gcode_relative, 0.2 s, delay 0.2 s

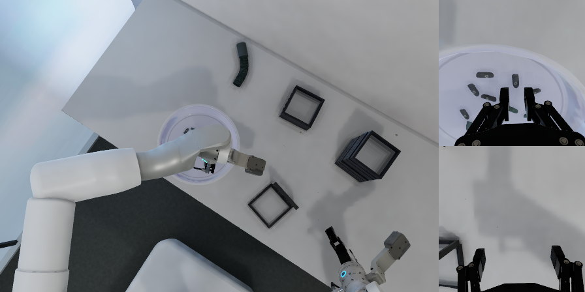R 469 -225 98, 36 12 -93, -30 -92 -24, 72. L 486 167 32, 0 -1 -100, -96 -29 0, 17. Camera 397 95 1158, 11 7 -99, 53 -85 0

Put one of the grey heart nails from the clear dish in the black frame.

T2 G91 G1 X-0.2 Y-0.1 Z-0.5 A-0.1 B0.3 C0.1 S16.0
